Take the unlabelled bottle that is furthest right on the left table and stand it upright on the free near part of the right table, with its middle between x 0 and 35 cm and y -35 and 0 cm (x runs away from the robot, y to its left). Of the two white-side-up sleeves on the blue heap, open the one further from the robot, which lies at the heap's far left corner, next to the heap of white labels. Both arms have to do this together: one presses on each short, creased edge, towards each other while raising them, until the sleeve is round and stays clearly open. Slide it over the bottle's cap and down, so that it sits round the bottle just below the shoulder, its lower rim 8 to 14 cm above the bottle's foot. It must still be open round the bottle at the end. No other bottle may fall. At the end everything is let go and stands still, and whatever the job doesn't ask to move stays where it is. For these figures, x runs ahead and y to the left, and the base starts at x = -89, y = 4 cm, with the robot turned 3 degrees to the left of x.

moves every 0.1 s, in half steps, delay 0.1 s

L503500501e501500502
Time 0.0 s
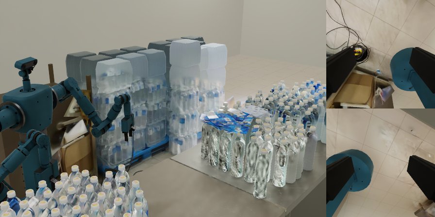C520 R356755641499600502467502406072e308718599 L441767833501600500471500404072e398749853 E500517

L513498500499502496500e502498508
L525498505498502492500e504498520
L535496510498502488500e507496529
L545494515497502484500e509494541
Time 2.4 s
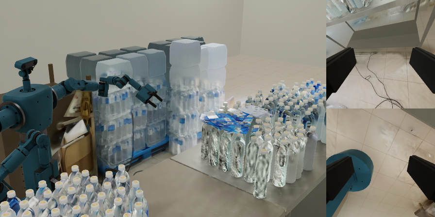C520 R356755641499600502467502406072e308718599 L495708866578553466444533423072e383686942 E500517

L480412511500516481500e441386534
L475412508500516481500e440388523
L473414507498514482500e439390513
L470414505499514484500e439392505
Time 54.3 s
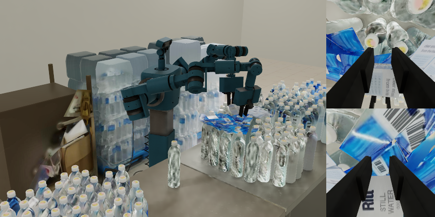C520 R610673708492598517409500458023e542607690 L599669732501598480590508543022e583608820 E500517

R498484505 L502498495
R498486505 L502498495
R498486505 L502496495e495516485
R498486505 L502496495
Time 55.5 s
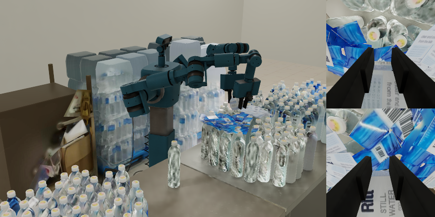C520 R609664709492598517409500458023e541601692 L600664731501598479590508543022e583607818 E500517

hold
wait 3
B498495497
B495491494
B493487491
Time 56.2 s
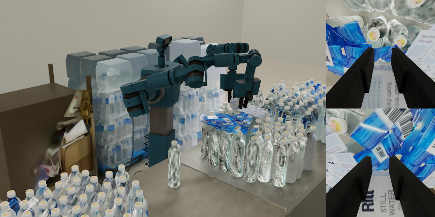C520 R609664709492598517409500458023e540601691 L599664730501598480590508542022e582607817 E500517

B491484490
B490483489
B490483488
B490483488
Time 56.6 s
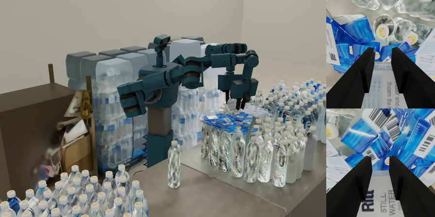C520 R604664704492598517408500460023e535601688 L594664726501598480591508541022e579607813 E500517

B490483488
B491483488
B491483488
B490484488
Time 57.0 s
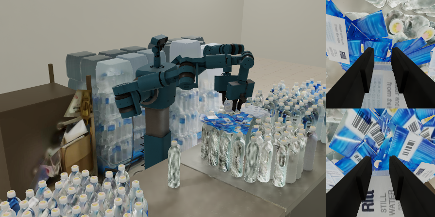C520 R597664699493598517408500462023e529601684 L589664720500598480592508539022e575607808 E500517

B490484488
B490484488
B490483488
B490483489
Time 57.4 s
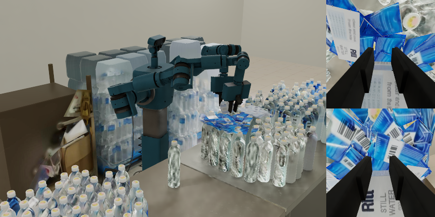C520 R591664693493598517407500464023e521601681 L582664715500598480593508536022e571607803 E500517

B490483488
B490483488
B490483488
B490483488
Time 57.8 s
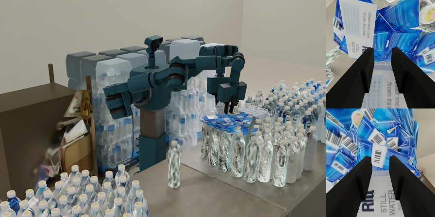C520 R585664689494598517406500466023e516601678 L577664711499598480594508535022e568607799 E500517

B491483488
B491483488
B491483488
B490483488
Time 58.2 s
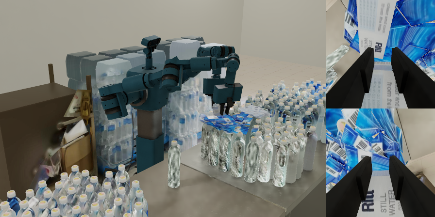C520 R579664684494598518405500468023e509601674 L571664706499598480594508532022e564607795 E500517

B490483489
B490483489
B490483488
B490483488
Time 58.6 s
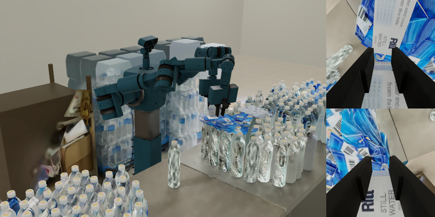C520 R572664680494598518405500470023e502601671 L565664702498598480595508530022e560607790 E500517

B490483488
B490484488
B490484488
B490484488
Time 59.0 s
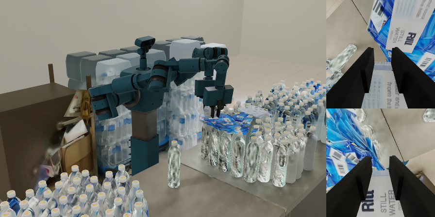C520 R565664675495598518404500472023e496601668 L559664698498598480596508528022e556607786 E500517

B491483488
B491483488
B491483488
B490483488
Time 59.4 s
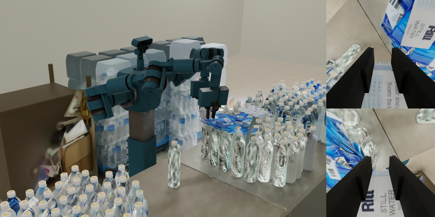C520 R558664670495598518403500475023e488601665 L552664693498598480596508526022e551607782 E500517

B490483488
B490483488
B490483488
B490483488
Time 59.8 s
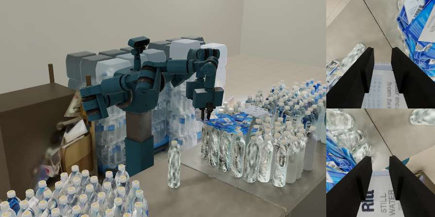C520 R551664666496598518403500477023e481601663 L546664689497598480597508524022e546607778 E500517

B490483488
B490483488
B491483488
B491483488
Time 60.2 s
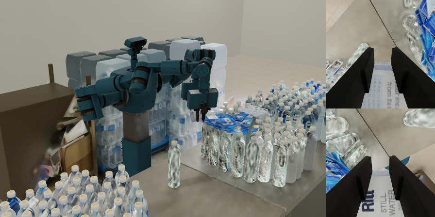C520 R544664662496598518402500479023e474601660 L539664685497598480597508522022e542607774 E500517

B491483489
B490483488
B490483488
B490483488
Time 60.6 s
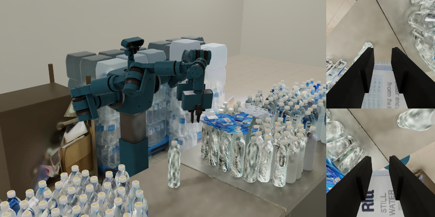C520 R538664659496598518402500481023e468601658 L534664682496598480598508520022e538607770 E500517

B490483488
B490483488
B491483488
B491483488
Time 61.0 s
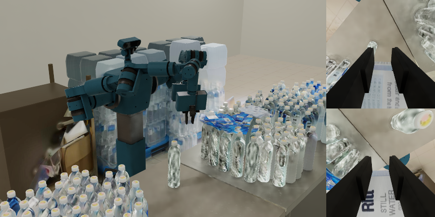C520 R530664655497598518401500483023e460601656 L526664678496598480598508517022e533607766 E500517

B491483488
B490483488
B490483488
B490483488
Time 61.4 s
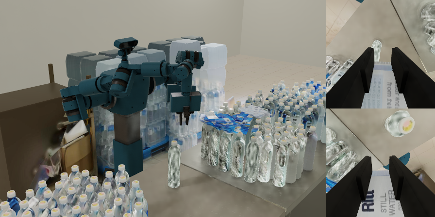C520 R524664652497598518401500485023e454601654 L520664675495598480599508515022e529607763 E500517

B490483488
B491483488
B491483489
B491483489
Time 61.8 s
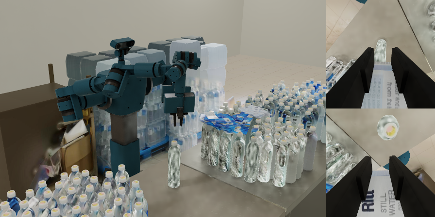C520 R516664648498598518401500488023e445601652 L513664671495598480599508513022e523607759 E500517

B490483488
B490483488
B490483488
B490483488
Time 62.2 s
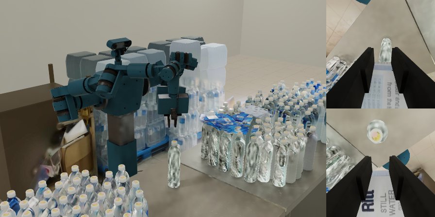C520 R508664645498598518401500490023e438601650 L506664668494598481599508511022e518607756 E500517

B491483488
B491483488
B491483488
B491483488
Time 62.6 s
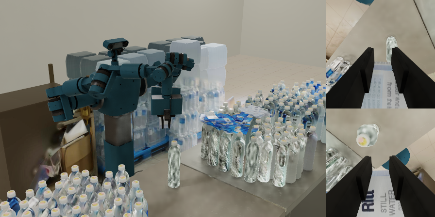C520 R501664641498598518400500492023e431601649 L499664665494598481599508508022e514607752 E500517

B490483488
B490483488
B490483488
B490483488
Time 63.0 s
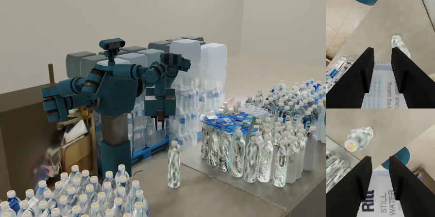C520 R493664639499598519400500494023e424601648 L492664662494598481600508506022e509607749 E500517

B491483488
B491483488
B491483488
B491483488
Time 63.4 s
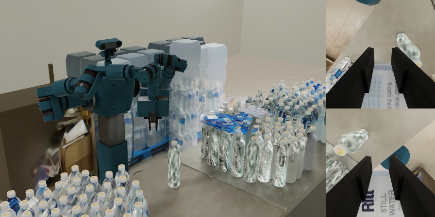C520 R486664636499598519400500497023e416601646 L485664659493598481600508504022e503607746 E500517

B490483488
B490483488
B490483488
B491483488
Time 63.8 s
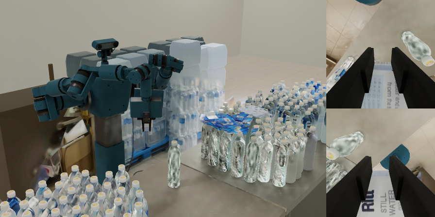C520 R479664634500598519400500499023e410601646 L479664657493598481600508502022e499607743 E500517

B491483488
B491483488
B491483488
B490483488
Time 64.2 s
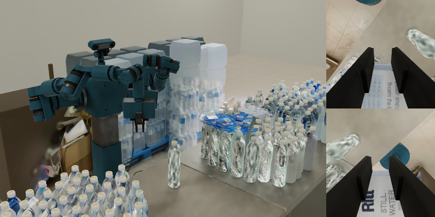C520 R472664631500598519400500501023e403601645 L472664655492598481600508500022e494607741 E500517

B490483488
B490483489
B491483489
B493487492
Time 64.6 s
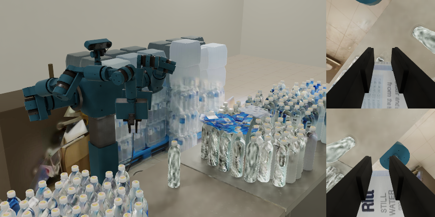C520 R464664629500598519400500503023e396601644 L465664653492598481600508498022e489607738 E500517

B496491494
B498495496
hold
hold
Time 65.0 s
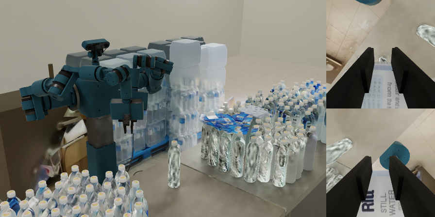C520 R461664628501598519400500504023e392600643 L462664652492598482600508497022e486607737 E500517

hold
hold
R507500501501502493500 L510498500499502494500
R514500501499506486500 L520498501500506487500
R517494498498508483500 L526496500500508482500
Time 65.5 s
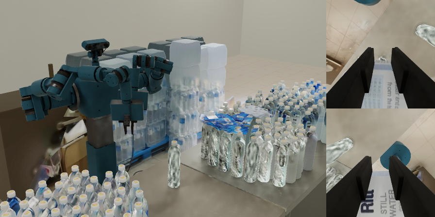C520 R462665629505598518400504506023e389598642 L464664652495598481600504495022e486605737 E500517

R518494500500508482500 L528496500498508480500
R518492500500508482500 L526494500498508480500
R518496499498508480500 L528498500498508480500
R513496500499506486500 L520496501500506487500
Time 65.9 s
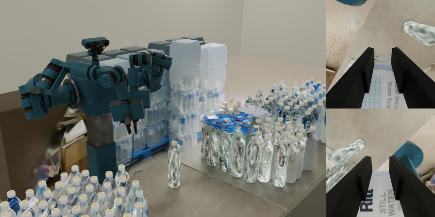C520 R467665628521597516402519511023e380591638 L470664651509597479599488489022e485601738 E500517

R513496500499506486500 L518496499499504486500
R520496501497508482500 L524498499498506480500
R516496500498506483500 L523498500498508483500
R517496501498506483500 L521496499498508483500
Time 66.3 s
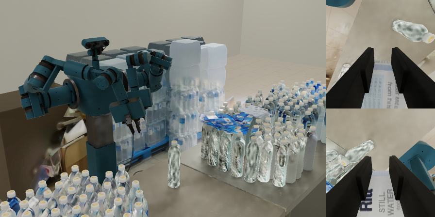C520 R471664629534593513407532516023e372587636 L476664651521595477595475484022e484599740 E500517

R520496501497508482500 L527496499497508482500
R517496501497508482500 L526496500497508482500
R519498502497508482500 L527496501497508482500
R520498501497508482500 L528496500495508481500
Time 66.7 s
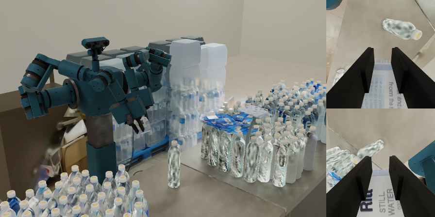C520 R477663630548587508414546521023e366585635 L481663651533591473590461479022e483596742 E500517

R520496501497508482500 L528494500495508481500
R510498500498506490500 L517496501499504489500e506496502
R510498500496504489500 L518496499497504487500e509496502
R520496501495506483500 L523498498495508483500
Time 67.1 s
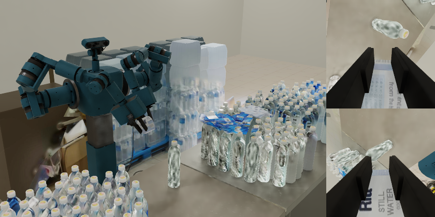C520 R480663629558582503420555523023e363584634 L486663651542585469584451476022e484593744 E500517

R520496501495508481500 L528496500494508482500
R513498500497506487500 L518496499496504489500
R512498502496506489500 L517496501497506487500
R520498501493508484500 L526496500494508482500
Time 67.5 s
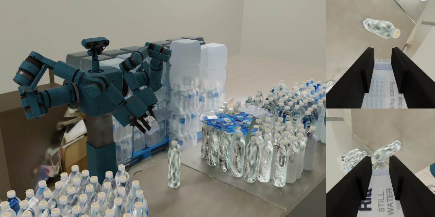C520 R484662629567574497429565526023e361583635 L490663651549579463576441474022e484590746 E500517

R522498502494508482500 L528494500492508481500
R512498502496504489500 L520496501497506487500e512496504
R512500502496504489500 L520496501497506487500e516498503
R520496501493508484500 L523498498493508484500
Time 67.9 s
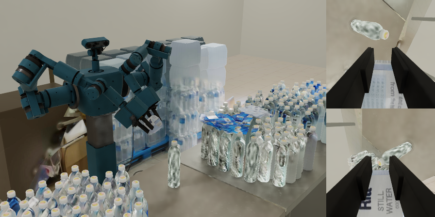C520 R488662629574566490438574526023e362581637 L496662650555571457567431473022e484587749 E500517

R522498502491508482500 L527496499492508481500
R513498503494504488500 L518496499494504488500
R513500503496506489500 L520496501494504488500e512496504
R520498501493508484500 L526496500493508484500e515496504
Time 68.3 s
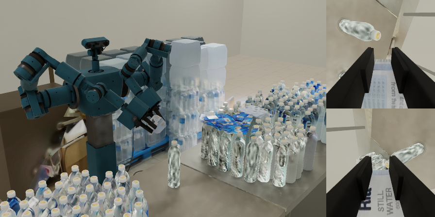C520 R491661629580558484447580526023e365580640 L500661650561563452559423474022e484586750 E500517

R520498504491508482500 L527498499493510484500
R512500502495504491500 L517498498496506489500
R513500503492504491500 L518496499494504488500
R520496501490508484500 L524496499491506482500
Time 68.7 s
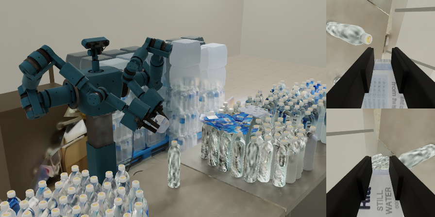C520 R495661629585546476458588523023e372578649 L505661649564553445548416476022e486585751 E500517

R521500506490508484500 L528494500491508482500e514500501
R522498505490508484500 L528494500491508482500e525504497
R522500505490508484500 L527500499491508482500
R520500504491506485500 L524500499493508484500
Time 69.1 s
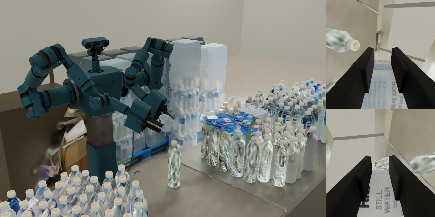C520 R500660629589533468472594518023e381579658 L511660649567540438536409479022e487585751 E500517

R517500504490506487500 L523498500491508485500e517506495
R516500503492506488500 L521496499491508485500e529510493
R516502505492506488500 L518500497493506489500
R513500503495504491500 L514500499496504492500
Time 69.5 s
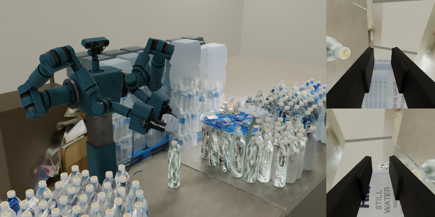C520 R503659629590523462481597514023e388582663 L515659649567530432526405483022e489586750 E500517

R510502503495504493500e515518491 L514498501495504491500e529512493
R510498500493504492500e514520486 L516498500493504492500e539518490
R510502503496504492500 L511504499495504493500
R510500500495504493500 L511498499495504493500
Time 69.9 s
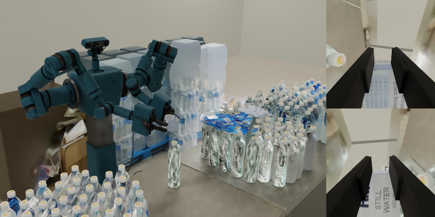C520 R505659629589516458487599511023e392586663 L518659648567523429520403487022e494589748 E500517

R509500502494502495500 L510498500497504495500e533516494
R509500502497502495500e507518475 L510498500497502495500e542520493
R509500502497504495500e504520467 L508504499497502495500
R506500499498504496500 L508502499497504495500
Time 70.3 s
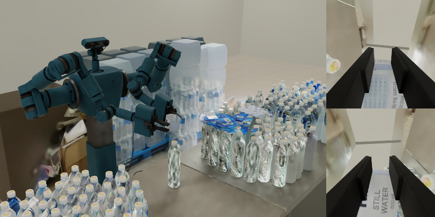C520 R507659629589511455491599507023e396589662 L520658648566517427514402490022e499592747 E500517

R504500501498502496500 L507500501497504497500e528514497
R504500501497502495500 L506498499497502497500e535518495
R504500501e503518474 L506502499497500497500
R506500502498500499500e498518468 L506502499498502496500
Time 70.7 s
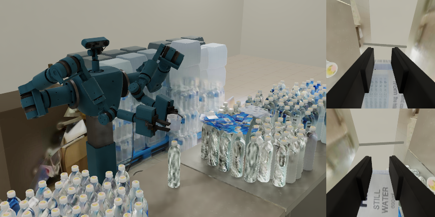C520 R508659630588508454494600505023e397592660 L521658648565514425512401492022e503594746 E500517

R504500498500502497500 L503500500
R503500500498502496500 L504498501498500499500e528516497
R504500501e502516481 L506498499497500497500e534522496
R504500501497502497500e500516474 L506504499498502499500
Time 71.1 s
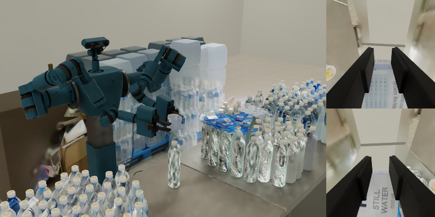C520 R509659630588505453496600504023e397595657 L522658648565512425510401493022e505596746 E500517

L503500500497502497500
R504502501500502497500 L506498499
R506498499 L504500498500502497500e523514498
R504500501497500497500e501516480 L504498501498502496500e527518499
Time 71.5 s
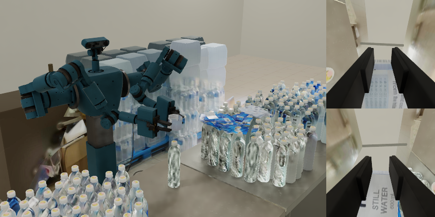C520 R509659629588503452498600503023e398597654 L523658648564509424507400494022e508598745 E500517

R503498500e500520474 L504502501
R501502498500502497500 L504500498498502499500
hold
hold
